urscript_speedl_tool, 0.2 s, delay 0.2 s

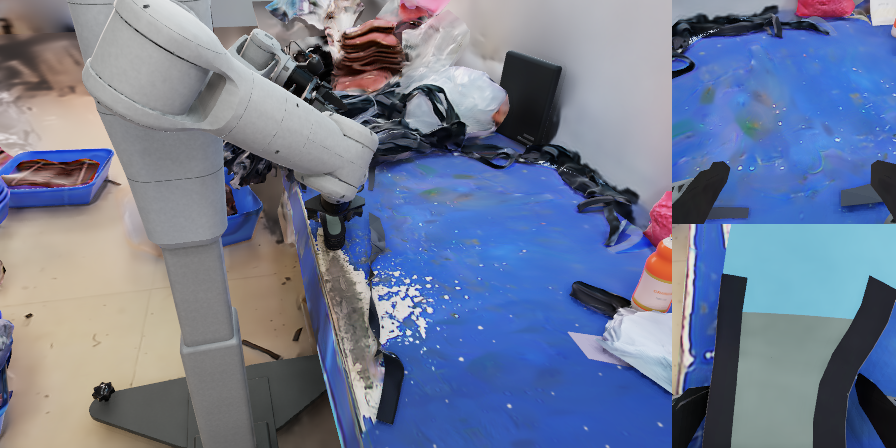R -9 664 1070, -6 84 54, 99 0 10, 82. L 16 417 1206, 82 55 -11, -13 0 -99, 82. Camera 683, 0 54 84, 100 0 0

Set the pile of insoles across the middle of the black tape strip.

speedl(in_tool([-0.009, 0.000, 0.014, 0.00, 0.00, 0.00]), a=5) # right
rq_move(0) # right
speedl(in_tool([0.000, 0.000, 0.000, 0.00, 0.00, 0.00]), a=5) # left
rq_move(0) # left
